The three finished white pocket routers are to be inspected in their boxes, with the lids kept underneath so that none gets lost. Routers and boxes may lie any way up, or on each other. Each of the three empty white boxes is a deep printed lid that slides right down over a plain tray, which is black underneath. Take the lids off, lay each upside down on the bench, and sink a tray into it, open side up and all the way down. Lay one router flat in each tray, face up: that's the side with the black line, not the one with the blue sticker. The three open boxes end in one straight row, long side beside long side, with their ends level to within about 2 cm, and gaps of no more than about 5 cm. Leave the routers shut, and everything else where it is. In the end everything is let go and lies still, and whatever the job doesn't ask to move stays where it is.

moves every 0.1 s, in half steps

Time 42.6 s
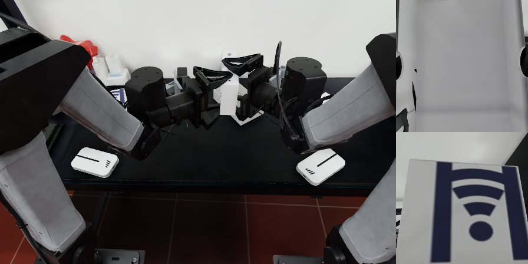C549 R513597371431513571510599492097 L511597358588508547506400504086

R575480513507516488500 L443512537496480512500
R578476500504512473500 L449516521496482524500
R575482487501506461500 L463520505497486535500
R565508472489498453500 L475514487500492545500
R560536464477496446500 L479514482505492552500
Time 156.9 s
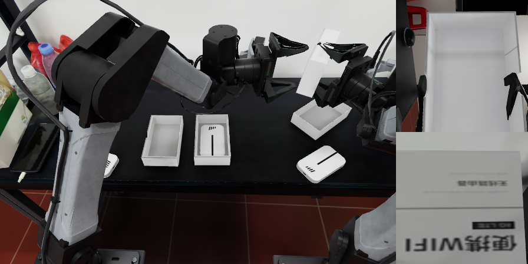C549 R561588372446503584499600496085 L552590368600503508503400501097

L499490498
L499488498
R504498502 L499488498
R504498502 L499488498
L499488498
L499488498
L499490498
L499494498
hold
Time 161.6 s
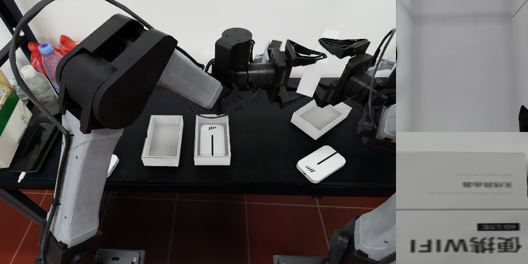C549 R561588373446503584500600496097 L558588359600502500502400500086

R523500495500506500500 L487508520498496504500
R538502492500512500500 L479512530494494506500
R549496487500510493500 L472516527497490514500
R552488481502506484500 L465518527501488521500
R544486472499500472500 L466524506506486534500
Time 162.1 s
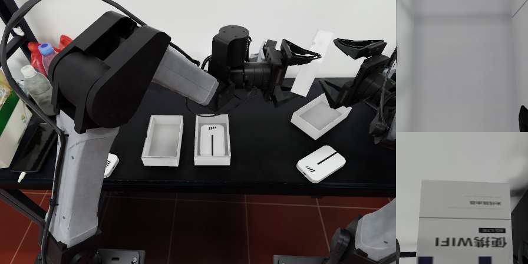C549 R569587371451504587501600496097 L556589361600506502506400501086

R529492464494492461500 L470528483509488544500
R514512455486486457500 L472532468512488552500
R509530451478482455500 L473540465512488556500
R507546448474482455500 L476540463513488558500
R506554446469484456500 L478538469513486558500
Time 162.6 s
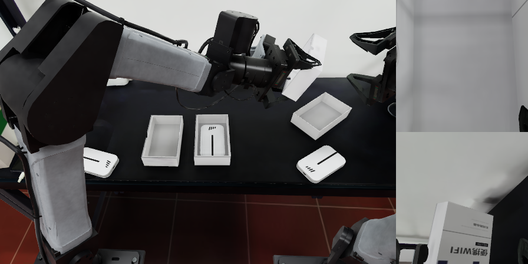C549 R577582365453523585534594494097 L551590355594533512534406493086

R502556440469482456500 L473540472515486560500
R502554437468482454500 L471534473516484559500
R505550435469484451500 L468530473516484559500
R507548434469484451500 L465530472516484559500
R506546432469484451500 L462530474516484559500
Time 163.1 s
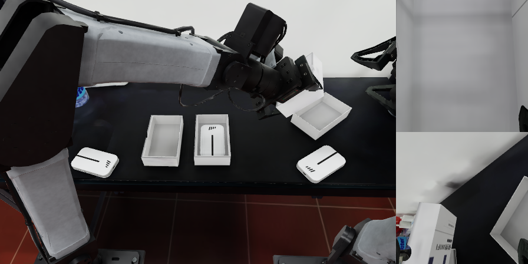C549 R581587356458549577563577486097 L548595347576561522564424488086

R507540434471482452500 L459530474515484560500
R507536434471482452500 L458530475516482561500
R511530436473482451500 L456530476516482561500
R512528438473482451500 L453534475516482561500
R515526438473484451500 L450542475512480563500
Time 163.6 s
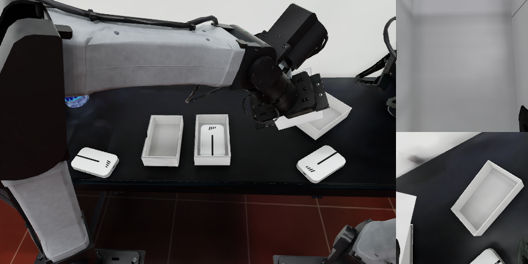C549 R584590346471570566585550485097 L545597338552579533585449486086

R515528438473484451500 L449552476512478566500
R517528437473484451500 L447562477511476569500
R513536435471484455500 L444566476511476569500
R511542436470484457500 L441558479512476566500
R504542447474488471500 L445542488510480553500
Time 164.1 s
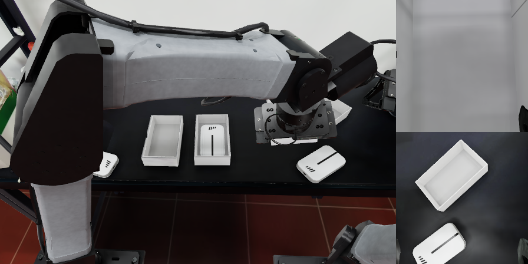C549 R588592337491583555598518489097 L542603331522588542597480489086

R503540453476490477500 L452540495510482546500
R502536458478492481500 L458542501509484540500
R501532461479492482500 L467544500509488537500
R498528468482494488500 L471540500508490531500
R497526476486496493500 L473534503505492523500
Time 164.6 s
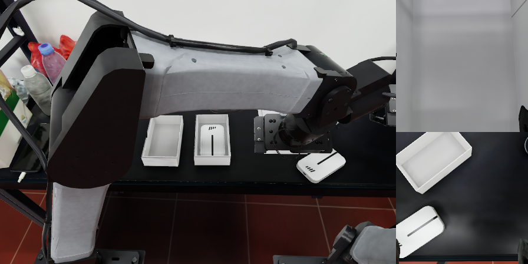C549 R591594331502587549600502492097 L540608329507589546600496492086

R495526484489496498500 L477530508505492516500
R494524487490498499500 L480530510504492514500
R496522491491498501500 L480538510504492514500
R495522492491500501500 L481542507504492514500
R493520493492500503500 L481542507504494514500
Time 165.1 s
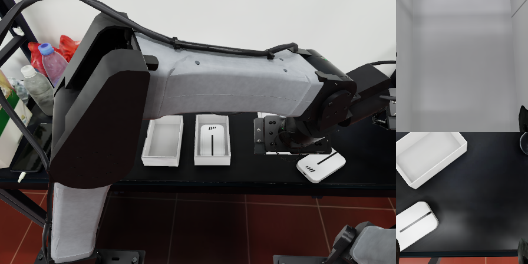C549 R592594330505588547600498493097 L540609330506588547600496493086

R494520494493500504500 L481540507503494515500
R492520495495500503500 L481534507503494515500
R492520495496500505500 L480532506503494515500
R492520495496500505500 L480530506503494515500
R491518494494500506500 L480528506501494513500
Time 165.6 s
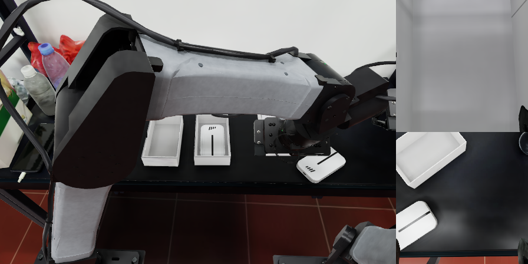C549 R592595330506588547600497493097 L540610330506588547600497493086

R491518494494500506500 L480528506503494515500
R491518494494500506500 L480528506503494515500
R491518494494500506500 L480528506503494515500
R491518494494500506500 L480528506503494515500
R491518494496500505500 L480528506501494513500
R492516495496500505500 L481524503501494513500
R493510497 L484514501501496509500
R497506499 L487508501502496506500
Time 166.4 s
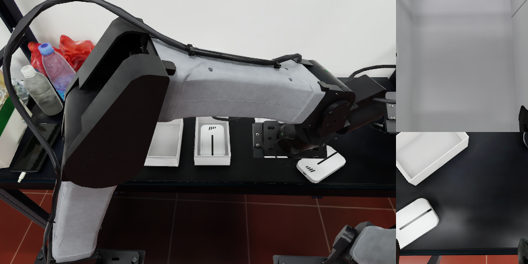C549 R592596330505589545600498493097 L539613330503588548600500495086

R497506499 L487506501502498506500
R497506499 L488506500500498507500
R497506499 L487508499500498507500
R496506500 L487508499499498506500
R497504499 L488508500
R497504499 L488508500499498506500
L488508500499498506500
L488508500499498506500
L488506500
L488508500
L488508500
L490506499
L490506499
L490506499
L490506499
L490506499
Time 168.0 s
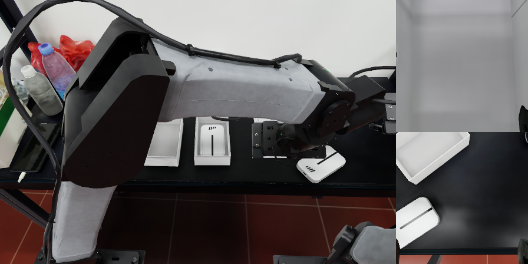C549 R591597330504589545600499493097 L538613330502588548600501495086

L491506501
L493506500
L493506500
L494514502
L494524502502500503500
L492546503
L492564503503498505500
R500498500 L495568503
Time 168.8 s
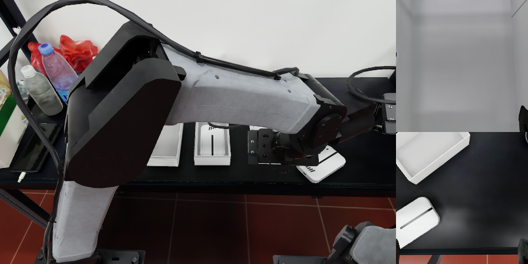C549 R591597330504589545600499493097 L536619330498588548600504496086

R501498502 L500568504504498502500
L503552505
R503496501 L508540505
R503494501 L508524505
R503494501 L505514504
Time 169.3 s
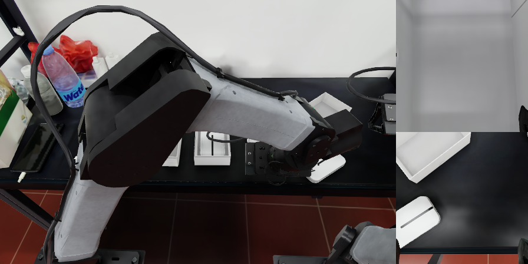C549 R591597329503590544600500493097 L536628330498587549600505496086

R503494501 L504510502
R504494502 L500508500
R504494502 L498508501501500502514
R504494502 L497508499501500502513
R504494502 L497508499501500502509
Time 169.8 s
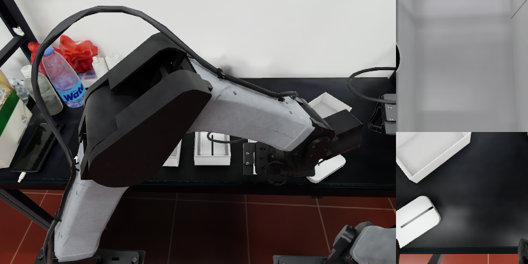C549 R591597329503590544600500493097 L537628331498587549600504496097

R503494501 L497508499
R504494502 L496508498
R501494502 L496508498
R501494502 L503484501501500497500
R503494501 L508462502501500494500
R498494511505508497500 L508438502
R494496520507514496500 L508416502
R481500536510528494500 L489402502501494494494
R477502546513540491500 L468394502501488494494
